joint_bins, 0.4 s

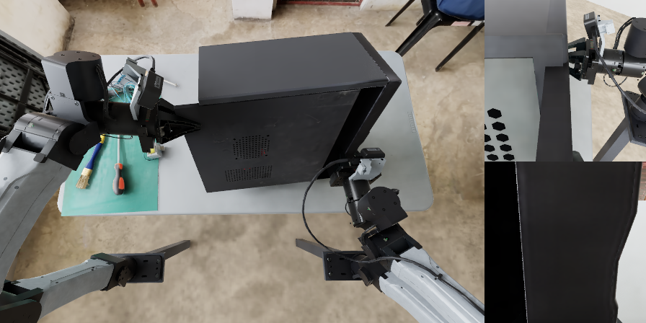R joints 26 53 14 26 24 3, 309 -271 161, 97 2 -23, 3 -100 5, 28. L joints -16 88 83 -34 68 18, 311 94 328, 2 -97 -23, -94 -10 32, 6. Camera 134 4 711, 26 0 -97, -1 -100 0

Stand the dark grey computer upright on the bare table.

127 122 120 131 123 130 0 124 115 112 140 123 128 0
